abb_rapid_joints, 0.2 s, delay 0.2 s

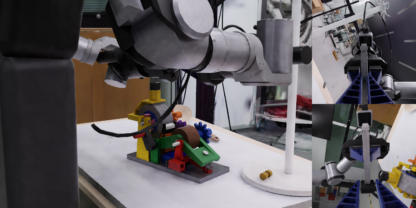R joints -21 -23 11 -78 -108 83 -113, 303 2 261, -3 99 -11, 33 -9 -94, 28. L joints -14 26 -17 -70 -43 -72 -44, 337 29 271, 26 -95 18, -33 9 94, 10. Camera -261 -909 385, 47 86 -21, 88 -48 0
T_ROB_R: MoveAbsJ [-20.9,-22.9,10.8,-78.4,-107.7,83.2,-113.5], vmax, fine, tool0;
T_ROB_R: g_MoveTo 28.4;
T_ROB_L: MoveAbsJ [-13.8,26.1,-17.3,-69.8,-43.3,-71.5,-44.4], vmax, fine, tool0;
T_ROB_L: g_MoveTo 9.9;

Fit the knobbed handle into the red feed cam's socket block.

T_ROB_R: MoveAbsJ [-21.3,-21.6,11.7,-78.5,-106.7,81.9,-113.3], vmax, fine, tool0;
T_ROB_R: g_MoveTo 28.1;
T_ROB_L: g_MoveTo 0.0;
